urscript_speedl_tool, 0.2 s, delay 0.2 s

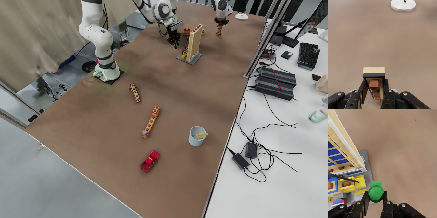R 99 722 1159, 32 88 -36, -75 0 -66, 28. L 563 725 1545, 33 71 63, 89 0 -46, 31. Camera 850, -1 82 58, 100 1 0

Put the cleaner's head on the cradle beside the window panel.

speedl(in_tool([-0.030, -0.136, -0.018, 0.17, 0.01, -0.27]), a=5) # right
rq_move(254) # right
speedl(in_tool([0.000, 0.000, 0.000, 0.00, 0.00, 0.00]), a=5) # left
rq_move(255) # left
